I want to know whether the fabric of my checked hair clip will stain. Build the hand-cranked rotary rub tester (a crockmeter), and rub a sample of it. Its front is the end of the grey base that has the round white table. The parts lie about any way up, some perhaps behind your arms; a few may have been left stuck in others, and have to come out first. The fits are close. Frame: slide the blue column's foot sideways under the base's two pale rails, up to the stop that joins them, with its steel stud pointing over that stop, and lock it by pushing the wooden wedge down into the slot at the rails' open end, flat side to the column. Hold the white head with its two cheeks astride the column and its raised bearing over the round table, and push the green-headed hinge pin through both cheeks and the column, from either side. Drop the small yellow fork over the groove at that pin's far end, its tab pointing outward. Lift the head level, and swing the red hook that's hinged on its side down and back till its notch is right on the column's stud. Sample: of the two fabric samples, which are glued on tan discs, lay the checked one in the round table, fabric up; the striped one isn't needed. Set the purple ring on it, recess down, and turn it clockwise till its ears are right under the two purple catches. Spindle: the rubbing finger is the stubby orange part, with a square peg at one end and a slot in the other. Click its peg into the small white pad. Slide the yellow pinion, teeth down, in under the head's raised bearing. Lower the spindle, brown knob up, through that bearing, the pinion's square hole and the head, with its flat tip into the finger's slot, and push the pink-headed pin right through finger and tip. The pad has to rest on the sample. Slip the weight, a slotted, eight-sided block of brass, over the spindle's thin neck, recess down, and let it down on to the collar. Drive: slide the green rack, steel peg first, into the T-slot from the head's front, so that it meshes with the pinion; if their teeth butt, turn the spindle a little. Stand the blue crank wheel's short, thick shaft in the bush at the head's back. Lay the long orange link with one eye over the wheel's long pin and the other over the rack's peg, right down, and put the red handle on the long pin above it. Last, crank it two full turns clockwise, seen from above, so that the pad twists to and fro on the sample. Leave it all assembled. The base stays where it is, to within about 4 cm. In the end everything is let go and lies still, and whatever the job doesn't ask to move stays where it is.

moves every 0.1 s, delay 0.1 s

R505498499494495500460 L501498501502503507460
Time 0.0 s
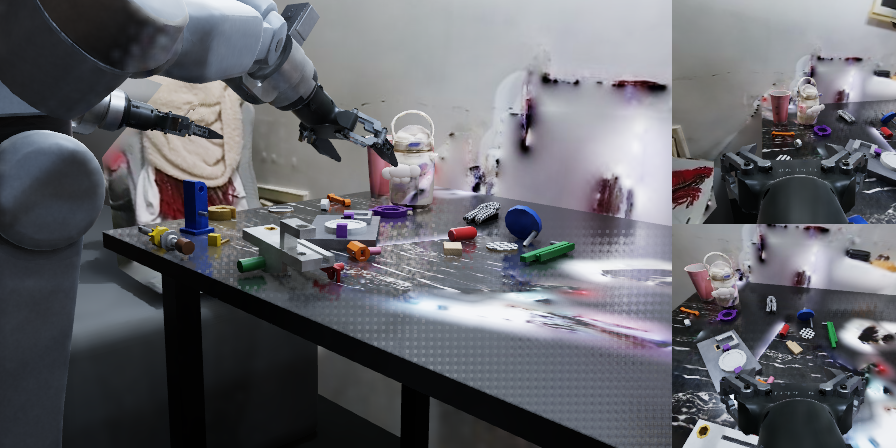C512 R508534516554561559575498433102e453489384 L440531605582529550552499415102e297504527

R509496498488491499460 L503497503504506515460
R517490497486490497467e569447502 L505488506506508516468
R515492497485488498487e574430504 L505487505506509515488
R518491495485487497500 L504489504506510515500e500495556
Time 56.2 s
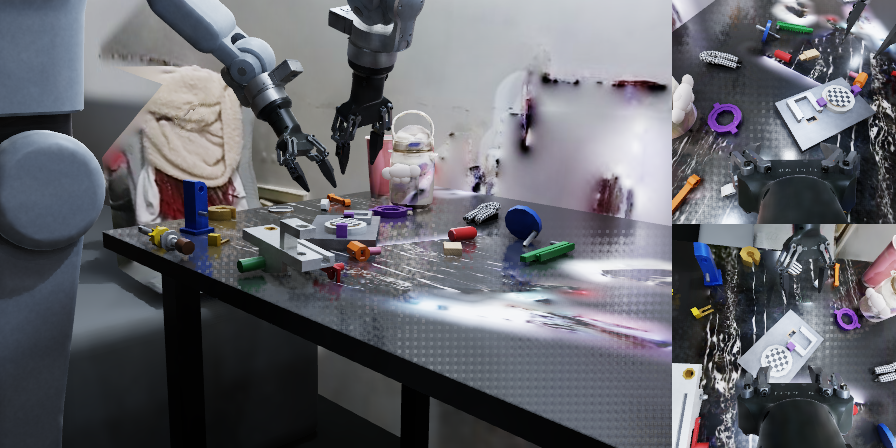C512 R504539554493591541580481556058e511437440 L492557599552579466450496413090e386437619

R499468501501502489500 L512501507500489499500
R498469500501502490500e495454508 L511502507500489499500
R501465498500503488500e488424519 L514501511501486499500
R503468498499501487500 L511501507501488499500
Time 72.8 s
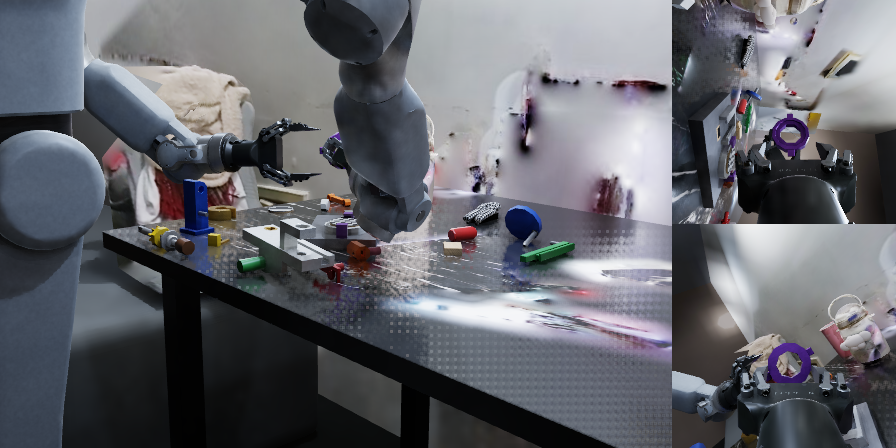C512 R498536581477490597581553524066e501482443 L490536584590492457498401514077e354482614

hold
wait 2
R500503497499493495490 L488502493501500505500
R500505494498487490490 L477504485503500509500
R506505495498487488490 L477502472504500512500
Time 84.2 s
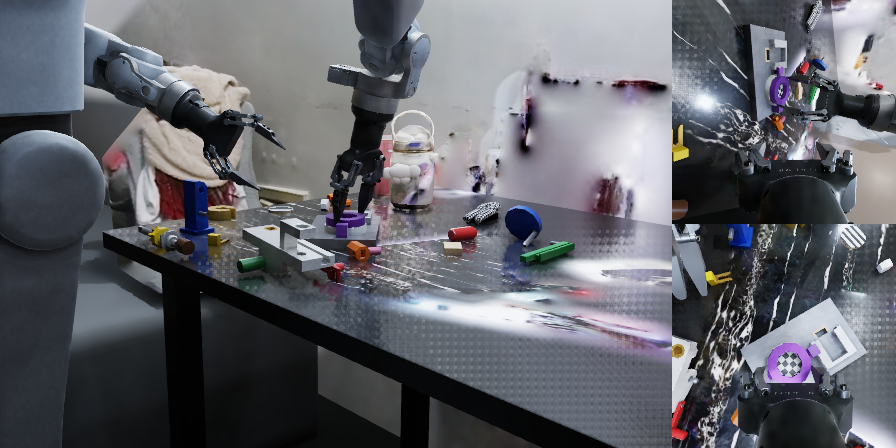C512 R500564558478596515560501580066e510446469 L472540549580548463550414496078e332474614

hold
R500500500500500500516
R500500500500500500516
R500500500500500500514
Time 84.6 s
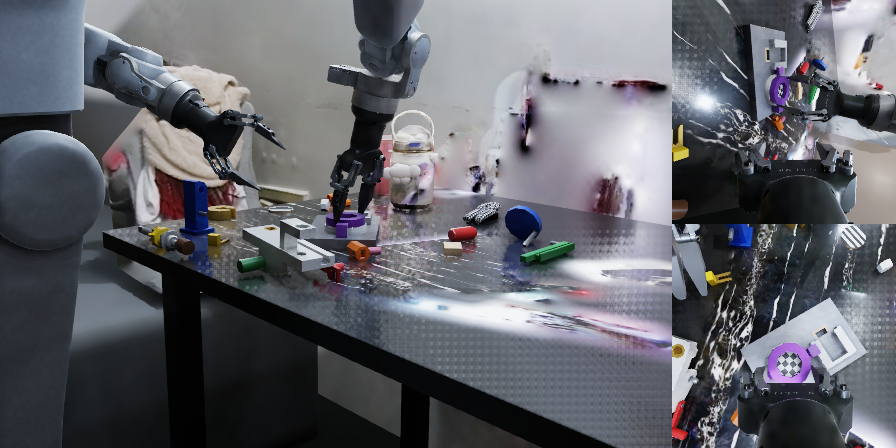C512 R500564558478596515560501580076e510446469 L472540549580548463550414496078e332474614

R500500500500500500505
hold
hold
hold
R503485498 L494497505506504499474
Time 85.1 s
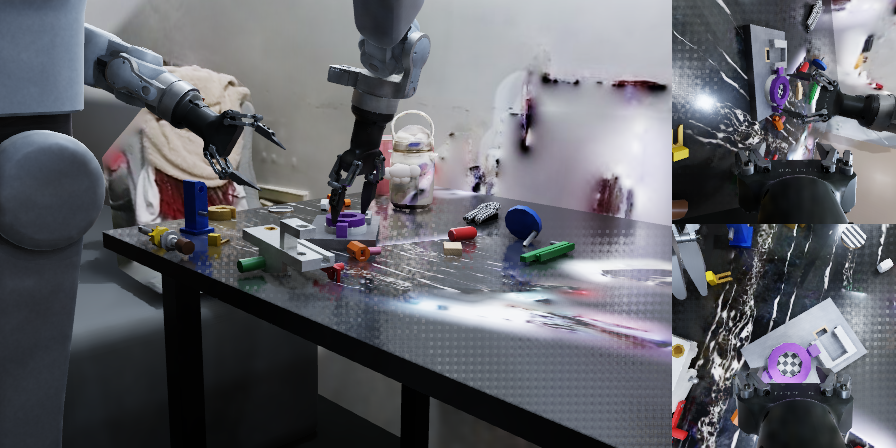C512 R500564558478596515560501580080e510445469 L472540549580548463550414496078e332473614

R506471496 L488495509511508497474
R507473499 L490495508509507497482
R514486511505503505460 L488497506509508498500
R521495520508506510460 L485496509512510497500
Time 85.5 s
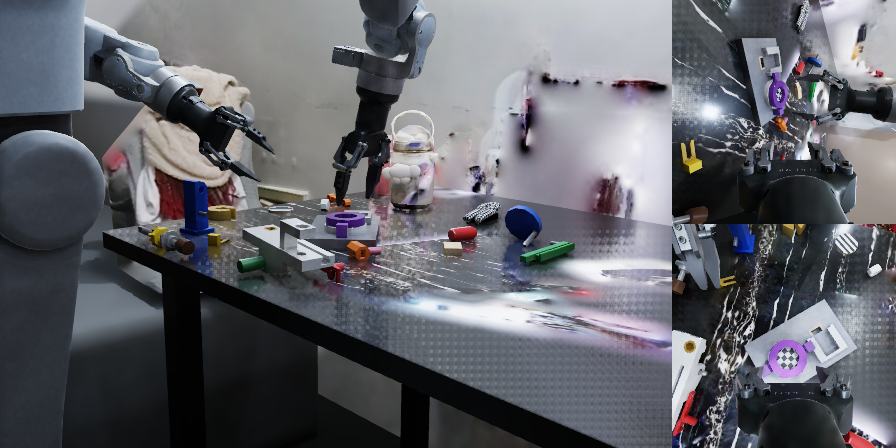C512 R501556558477596516560502580076e511442467 L468539553578550462546414481053e329470614

R523499513505506506460 L490497508508506498500
R517514509503504503460 L492498504507505498500
R510526511504503504460 L490498504509508497500
R512532510504503505473 L489498507509508497500
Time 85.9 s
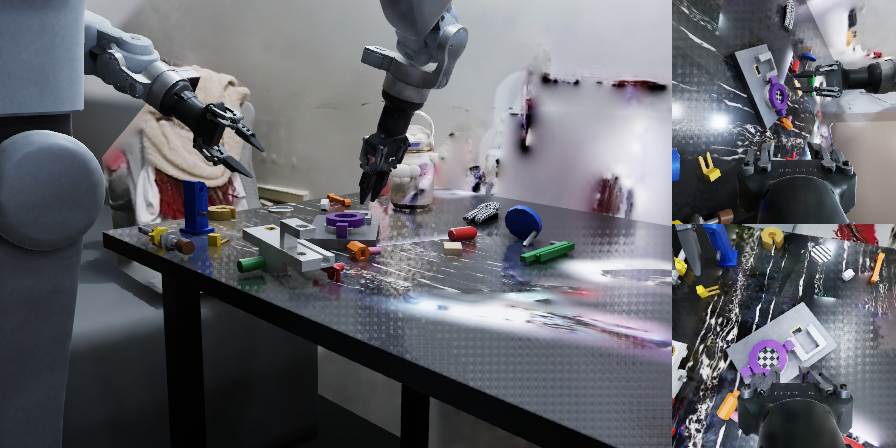C512 R508558564470592524564501577018e510448468 L464538556576553461540416464053e326465615

R509518505502502503491 L487499510511509497500
R505505502 L484500511513511496500
R500498503 L483499512513512496500
R499498502 L482501512513512496500
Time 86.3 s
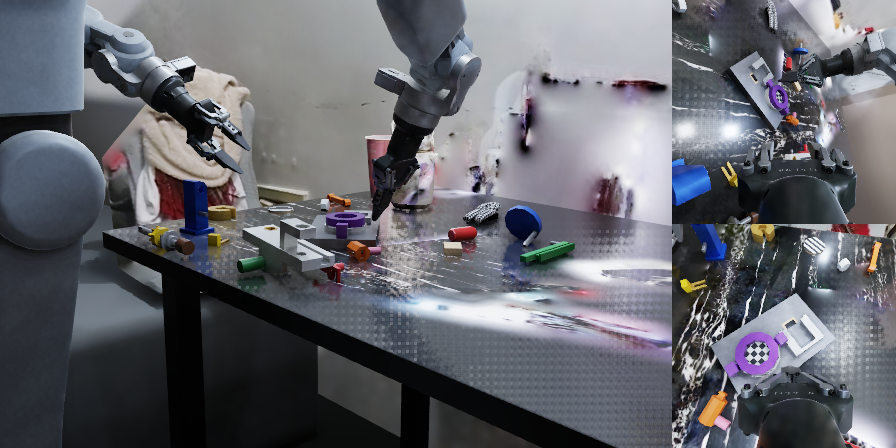C512 R511565565467590527566502575000e509454470 L457537560572556459527423442053e322459615

L484501514514512496500
L483503513513513496500
L484502513513513495500
L483504515513512496500
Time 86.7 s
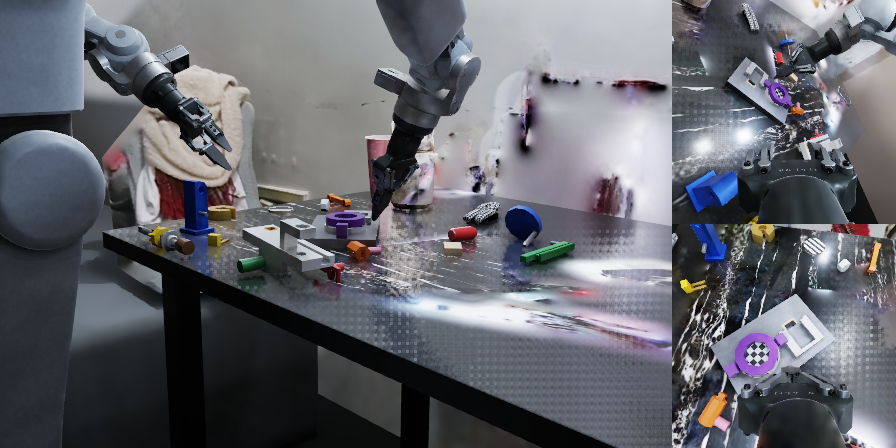C512 R511565565467590527566502575000e509454470 L451538565569559457511433426053e318455614

L483504514513512496500
L483504514513512495500
L483505513512513495500
L484505514512513496500
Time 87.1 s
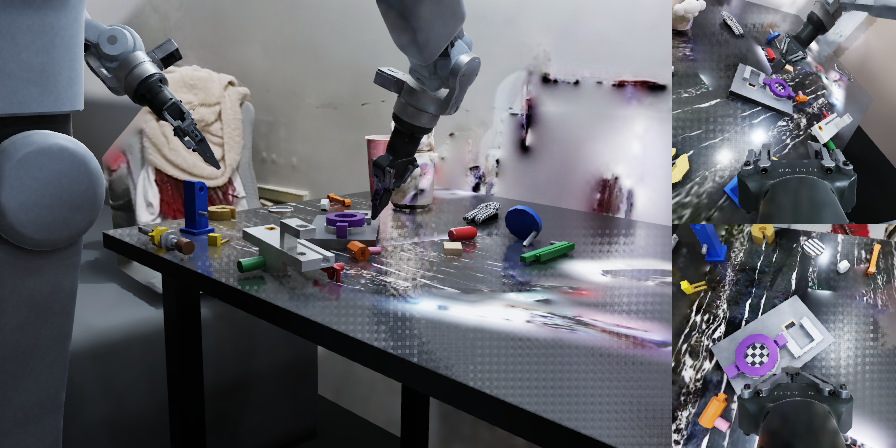C512 R510565565467590527566501575000e509454470 L444539570565562456491449415053e314451613

L484506515512513495500
L484506514512513495500
L483508515511513495500
L484507514511513495500
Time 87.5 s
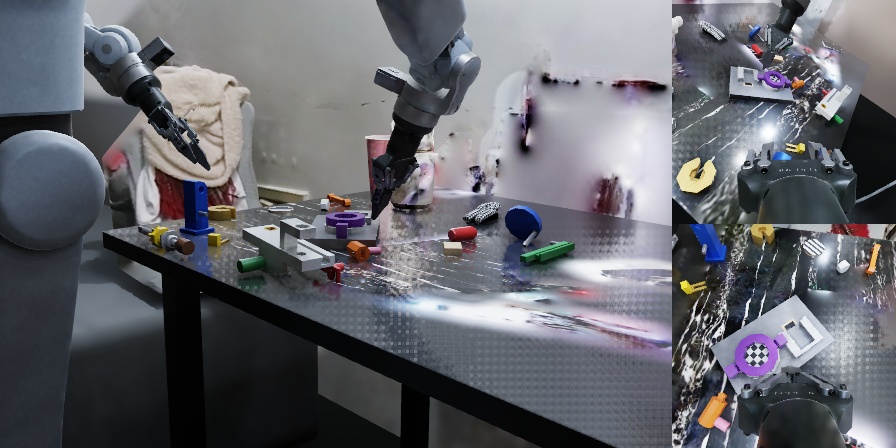C512 R510565565467590527566501575000e509454470 L436542576560565454467468411053e312448612

L483510515511513495500
L483509514511514495500
L484510514510513496500
L487508512508510496500
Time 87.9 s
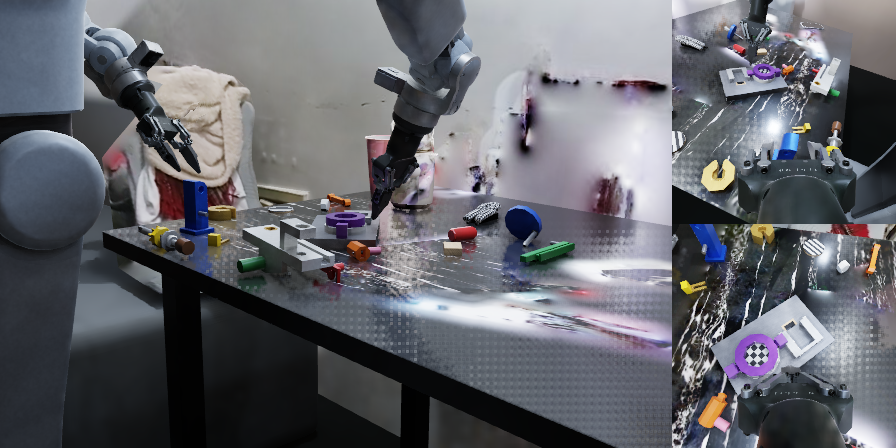C512 R510565565467590527566501575000e509454470 L430545581556568453449484415053e311446611

L489507509506508497500
L493504505503504499500
L497506502502503499500
L498508501503504498500
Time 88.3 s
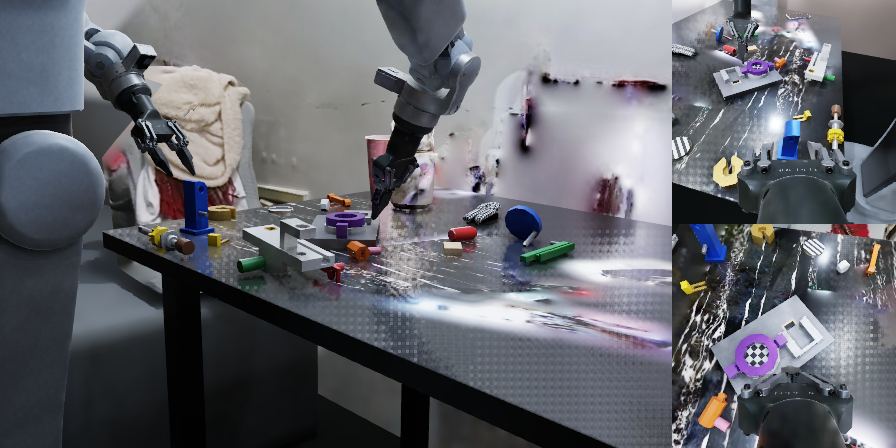C512 R510565565467590527566501575000e509454470 L427547584555569453440493420053e310446611

L497509500503504499500
L498508500503504499500
L498508500502504499500
L498509499502504499500
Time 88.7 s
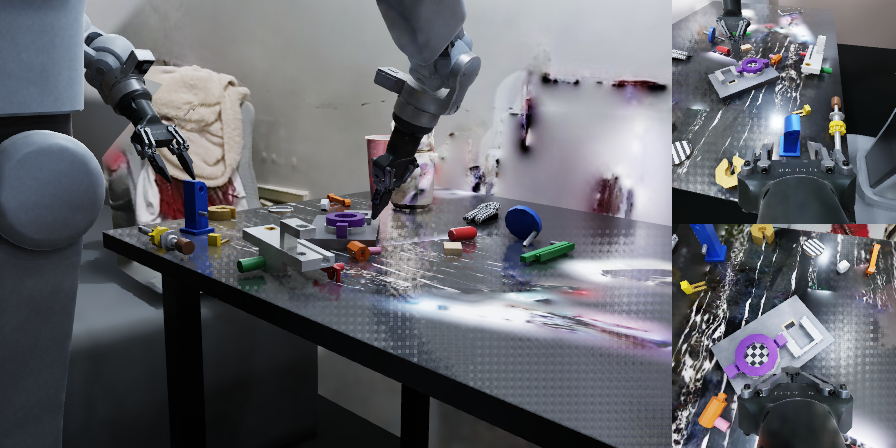C512 R510565565467590527566501575000e509454470 L427550584553570453436498423053e311447611

L498506500
L499503499
hold
hold
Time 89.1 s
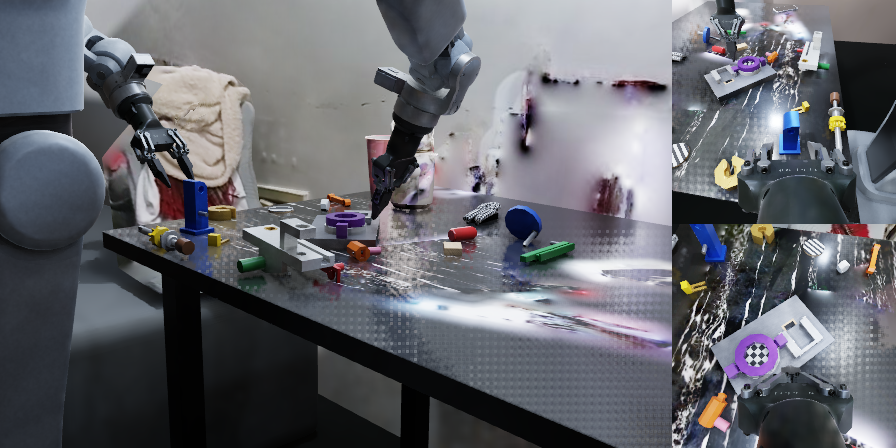C512 R510565565467590527566501575000e509454470 L426552584553571453434499425053e312448612

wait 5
L505507495
L510513491500498499500
L511515488
L508514490
L508510492
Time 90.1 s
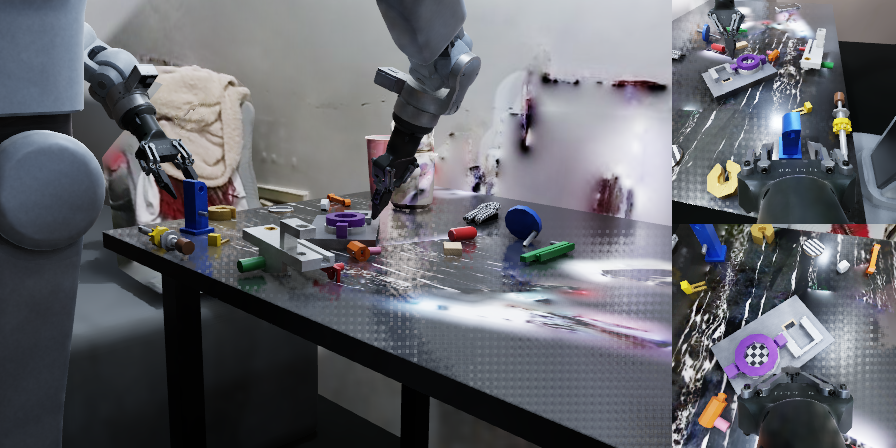C512 R510565565467590527566501575000e509454470 L430557581554570453435500424053e315451613

L505509496
L505507496
L504507497
L503506497
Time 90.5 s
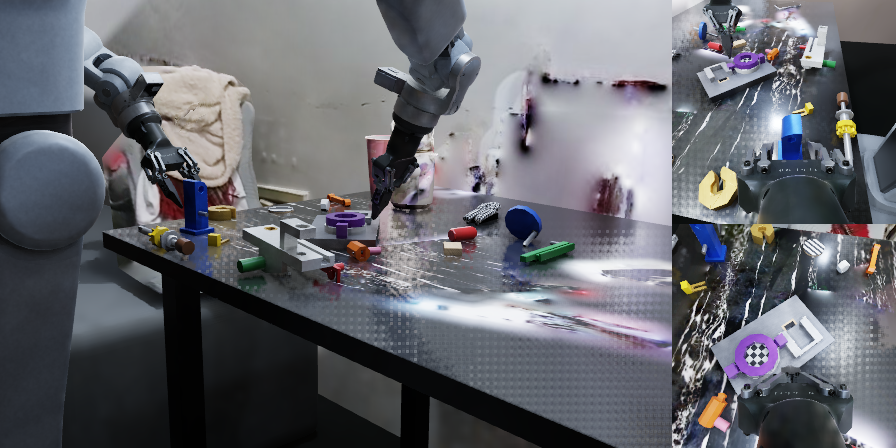C512 R510565565467590527566501575000e509454470 L433560578554570453435500424053e318454614

L501504499
L502503498
L503504498
L503505497
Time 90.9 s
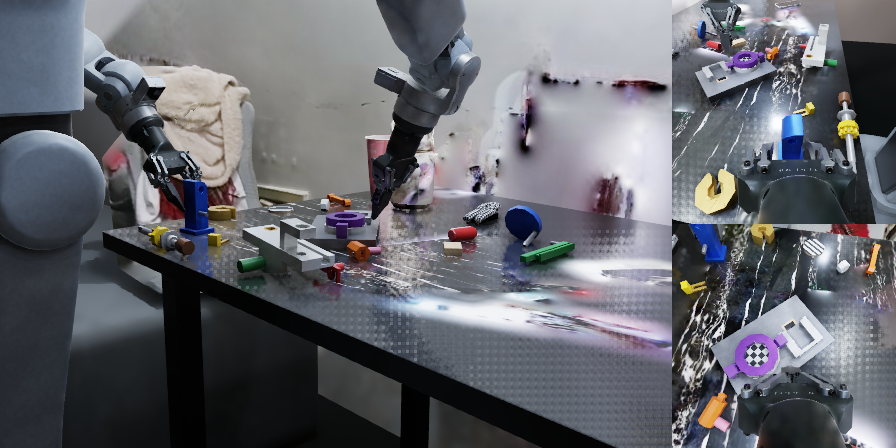C512 R510565565467590527566501575000e509454470 L434562577554570453435500424053e319456614

L501503499500500501460
L500501500500500500460
L500500501500500500460
L500500501500500500473
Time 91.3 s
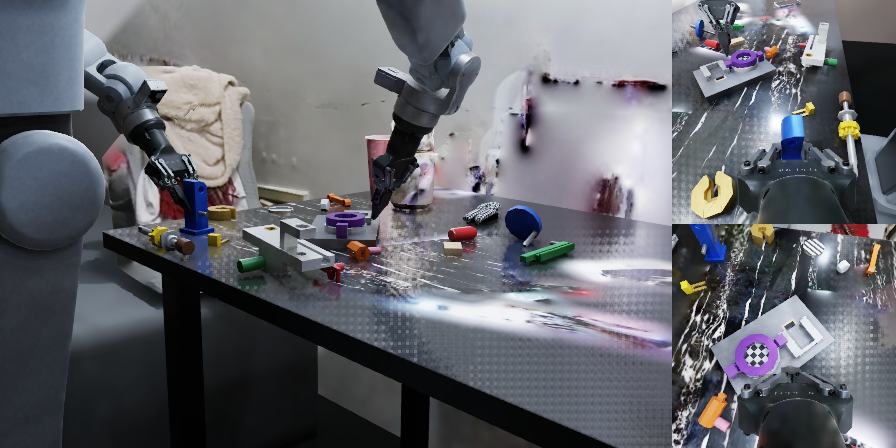C512 R511565565467590527566501575000e509454470 L434563577554570453435500424028e320457614

L500500501500500500473
L500500501500500500473
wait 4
L502485501500499501490
L504471501500498501490
L522472499500495499490
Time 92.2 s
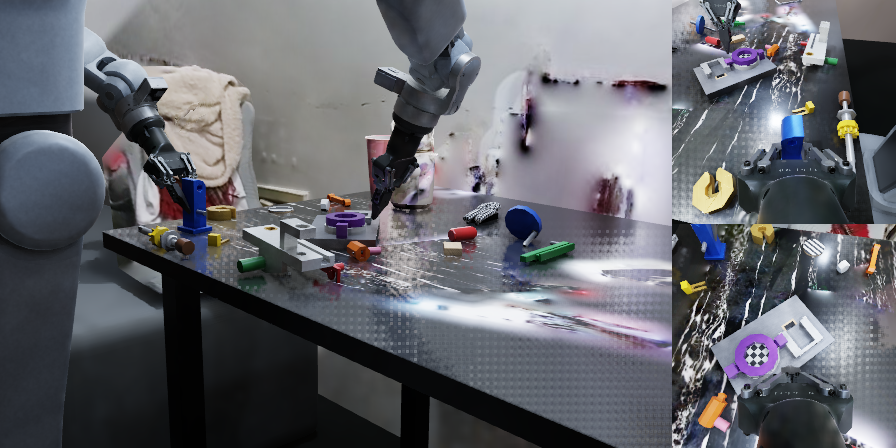C512 R511565565467590527566501575000e509454470 L434561578553571454436498423028e320456614

L535483497500492499490
L537490496500491499490
L537491498501491499490
L538491498500490500490
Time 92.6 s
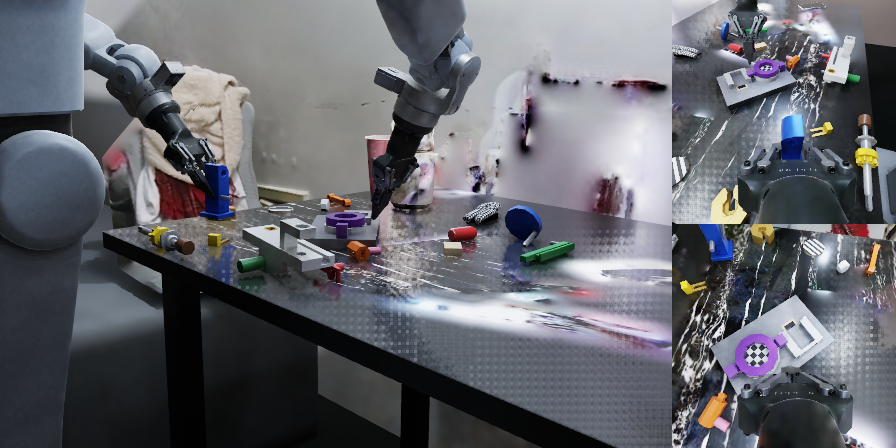C512 R511565565467590527566501575000e509454470 L445556579558572462446499416028e323458615

L538490497500491499490
L539491498500491499490
L539492499500490499490
L538491500500491498490e521521500
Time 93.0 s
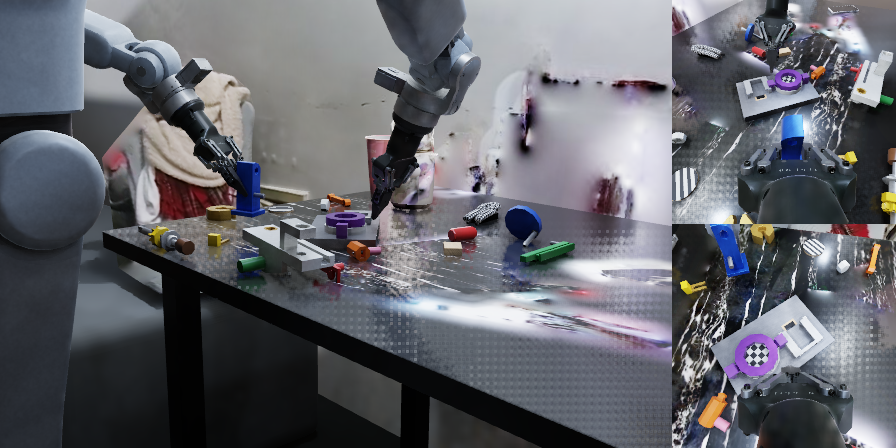C512 R511565565467590527566501575000e509454470 L460554578562573471459499409028e331465617

L537492501500490499490e522521499
L538493500500490499490
L537492499500491498490
L536492501500490498490
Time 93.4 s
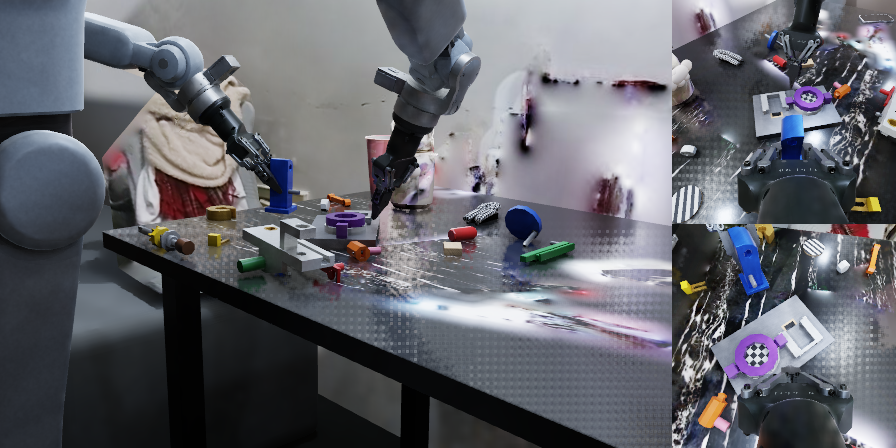C512 R511565565467590527566501575000e509454470 L475553579566573481473500404028e341473616

L532493502500491498490
L528494500499493498490e525502502
L522495501499494499490e522496504
L516495502501497499490
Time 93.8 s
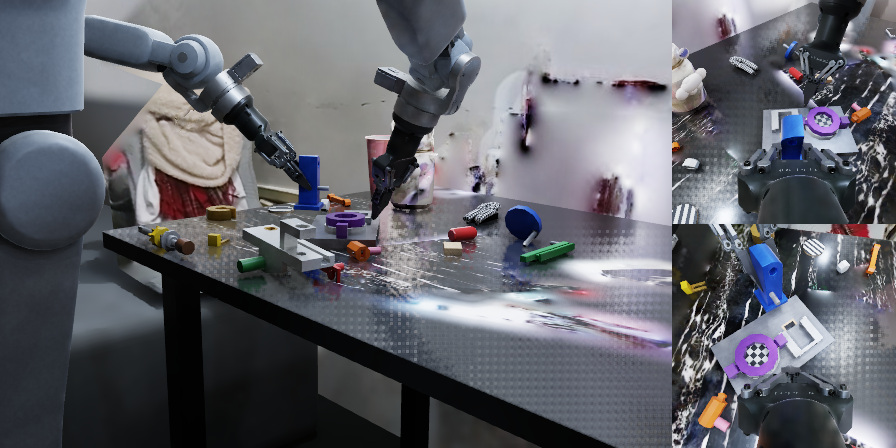C512 R511565565467590527566501575000e509454470 L488552580569572490486499401028e351478616

L510500499500498499490
L507505500
L507506499e510493503
L506504499500499499490e511490505
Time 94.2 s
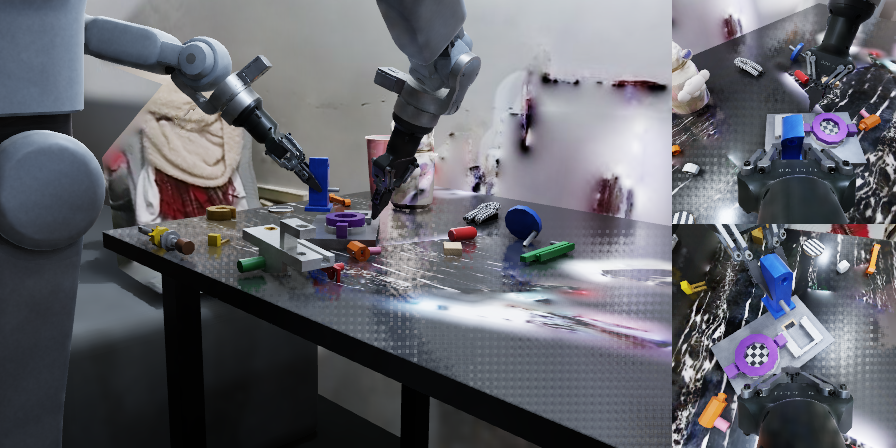C512 R511565565467590527566501575000e509454470 L490553579569572491488499401028e354478616

L506502501
L506503499500499499490
L507503499500498499490
L505501498e508494503
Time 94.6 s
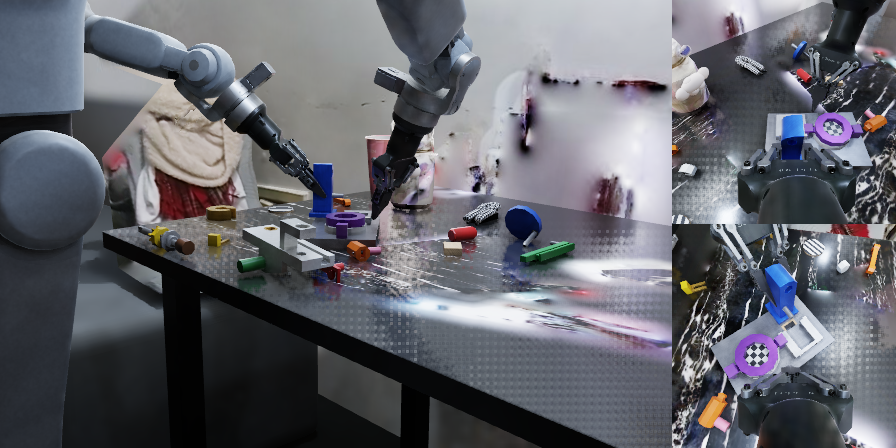C512 R511565565467590527566501575000e509454470 L492556580570571493490500400028e358476617

L503499498e506491504
L503496501
L502497500
L502496499
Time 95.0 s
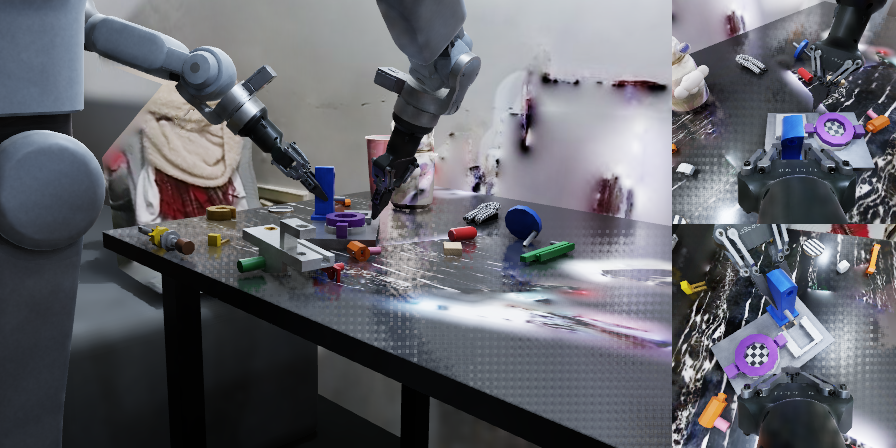C512 R511565565467590527566501575000e509454470 L493557580570571494491500400028e359475617

L502496499
L502496499
L501497499
L501498500
